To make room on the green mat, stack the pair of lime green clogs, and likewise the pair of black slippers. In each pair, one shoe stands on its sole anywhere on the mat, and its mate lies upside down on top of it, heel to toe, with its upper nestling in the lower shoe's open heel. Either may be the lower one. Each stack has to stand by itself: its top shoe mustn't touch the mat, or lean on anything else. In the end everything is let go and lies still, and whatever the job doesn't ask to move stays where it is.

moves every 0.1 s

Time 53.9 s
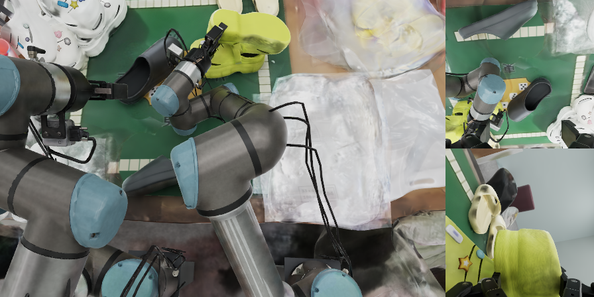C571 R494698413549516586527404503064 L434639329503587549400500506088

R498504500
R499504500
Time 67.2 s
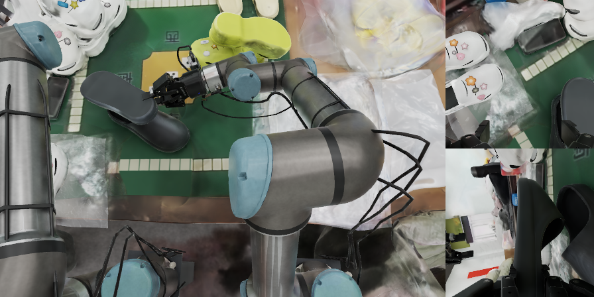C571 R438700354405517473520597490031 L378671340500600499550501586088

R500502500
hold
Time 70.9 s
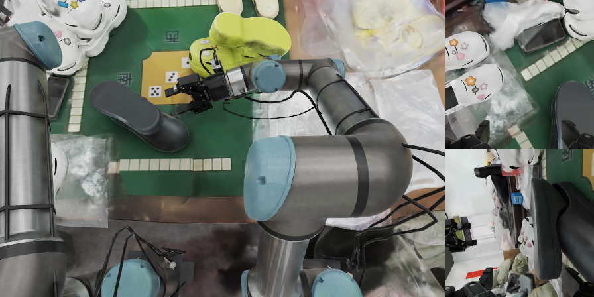C571 R455697351405517474520598492087 L378671340500600499550501586088

R502495498
R502497499
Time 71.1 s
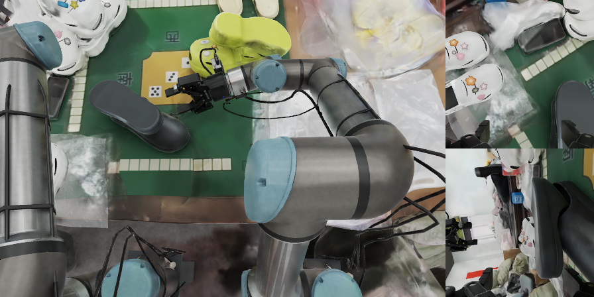C571 R455697350405517474520598492087 L378671340500600499550501586088

R501498499
hold
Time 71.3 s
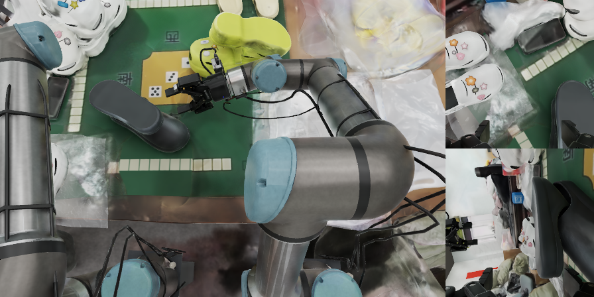C571 R455697350405517474520598492087 L378671340500600499550501586088

hold
hold
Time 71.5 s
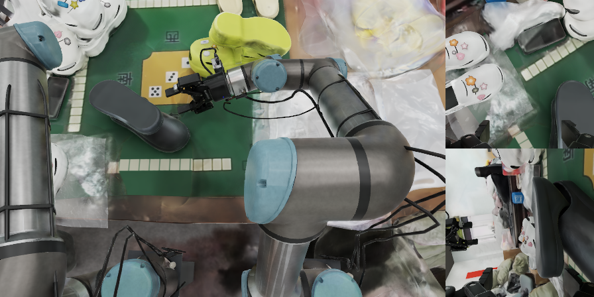C571 R455697350405517474520598492087 L378671340500600499550501586088

hold
hold
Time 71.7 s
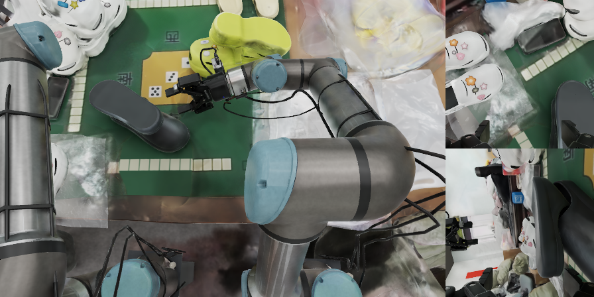C571 R455696350405518474520598492087 L378671340500600499550501586088

hold
hold
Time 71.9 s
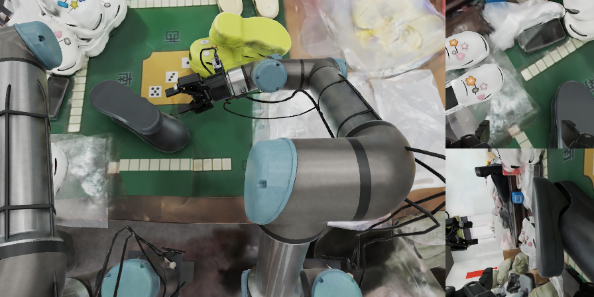C571 R455696350405518474520598492087 L378671340500600499550501586088

hold
hold
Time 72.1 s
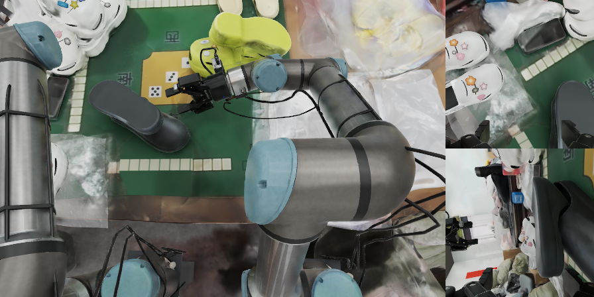C571 R455696350405518474520598492087 L378671340500600499550501586088

hold
hold
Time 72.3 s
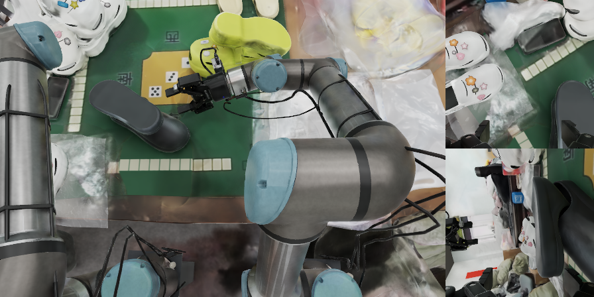C571 R455696350405518474520598492087 L378671340500600499550501586088

done
